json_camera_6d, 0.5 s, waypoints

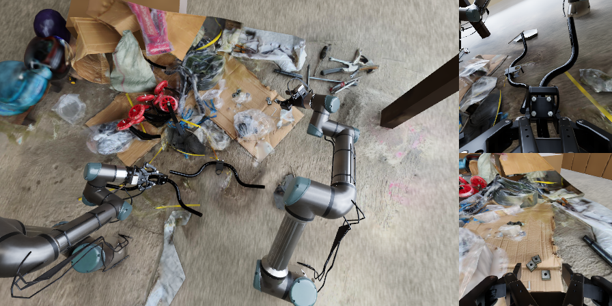R 286 -299 1359, -56 -27 79, 65 -73 21, 70. L -342 122 1232, 73 16 66, -27 96 7, 39. Camera 1344, 0 -27 -96
{"right": {"position": [0.286, -0.299, 1.359], "rotation": [-0.518, -0.625, -0.584, 0.650, -0.731, 0.206], "gripper": 0.070}, "left": {"position": [-0.342, 0.122, 1.232], "rotation": [0.622, 0.233, -0.748, -0.272, 0.960, 0.072], "gripper": 0.039}}

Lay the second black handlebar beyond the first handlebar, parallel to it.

{"right": {"position": [0.286, -0.299, 1.359], "rotation": [-0.519, -0.624, -0.584, 0.650, -0.732, 0.204], "gripper": 0.070}, "left": {"position": [-0.342, 0.101, 1.155], "rotation": [0.620, 0.239, -0.747, -0.273, 0.959, 0.080], "gripper": 0.000}}
